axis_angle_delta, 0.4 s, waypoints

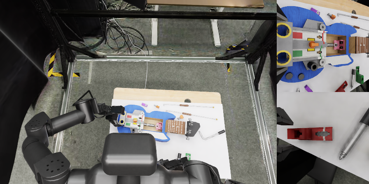R 51 -165 63, -9 24 -97, -95 -31 1, 43. L 350 71 124, -7 -60 -79, -99 11 0, 88. Camera 59 -16 1364, 36 -1 -93, 3 -100 2

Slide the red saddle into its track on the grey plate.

right position: 0.1 0.6 -2.0; rotation: 0.50 -0.87 0.01 0.3; gripper: 4.2
left position: -0.1 -0.2 0.0; rotation: -0.56 -0.71 -0.43 0.3; gripper: 4.7
